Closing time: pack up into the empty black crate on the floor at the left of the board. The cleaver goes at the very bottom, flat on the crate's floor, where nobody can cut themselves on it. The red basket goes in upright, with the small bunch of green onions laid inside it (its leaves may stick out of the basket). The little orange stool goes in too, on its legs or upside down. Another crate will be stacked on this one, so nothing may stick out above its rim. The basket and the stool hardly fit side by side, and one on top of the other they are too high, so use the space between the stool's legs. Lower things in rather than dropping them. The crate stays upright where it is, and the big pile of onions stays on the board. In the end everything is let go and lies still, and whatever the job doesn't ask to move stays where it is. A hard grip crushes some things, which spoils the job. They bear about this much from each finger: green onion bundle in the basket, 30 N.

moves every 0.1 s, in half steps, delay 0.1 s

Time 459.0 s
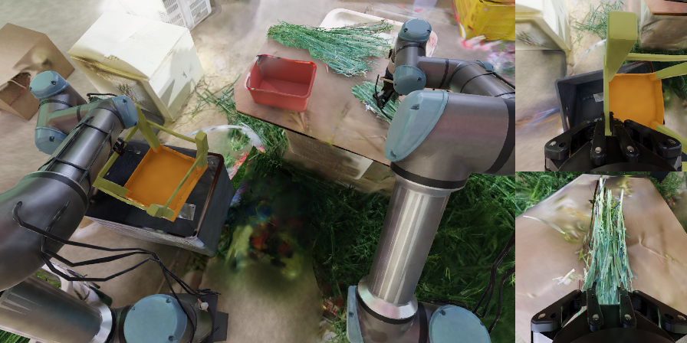C563 R583737426500600500412500453039 L363711378505600500591496459011

L440498485502468499490
L464498492502482499490
L482498496502490499490
L491498500
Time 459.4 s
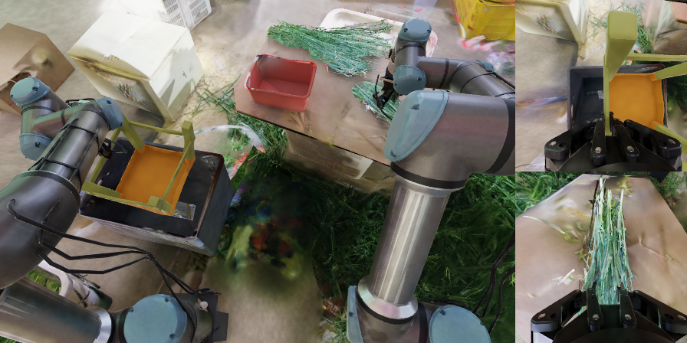C563 R583737426500600500412500453039 L354711375505600501596496474011

L496498502
hold
hold
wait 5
L500512500
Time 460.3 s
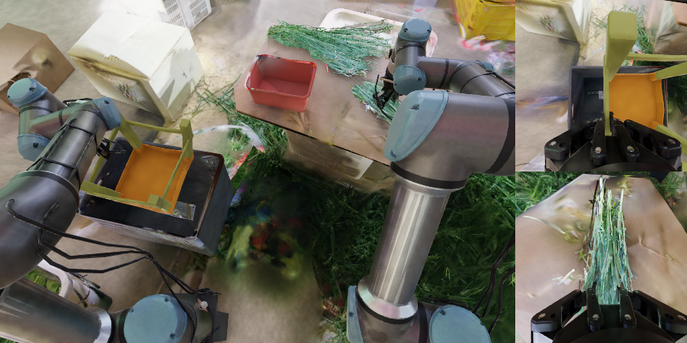C563 R583737426500600500412500453039 L353711376505600502597496475011

L500524500
L501556502
L502588499499500503490
L503622501
L504650500
